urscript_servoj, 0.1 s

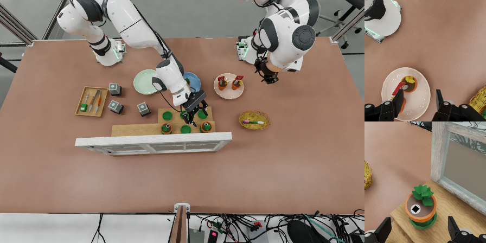R joints 57 44 -9 -99 0 188 9, 540 114 144, 51 52 -69, 72 -70 1, 86. L joints 64 -64 -69 -137 -44 83 -96, 328 420 242, -29 11 -95, 83 53 -19, 54. Camera 823 26 935, -33 -2 -94, 0 100 -2
servoj([1.0032, 0.7639, -0.1565, -1.7191, -0.0056, 3.2848, 0.1526]) # right
rq_move(7) # right
servoj([1.1203, -1.1163, -1.2019, -2.3916, -0.7655, 1.4470, -1.6841]) # left
rq_move(100) # left

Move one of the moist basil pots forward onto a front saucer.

servoj([0.9749, 0.8771, -0.1353, -1.5693, -0.0035, 3.2685, 0.1536]) # right
rq_move(99) # left
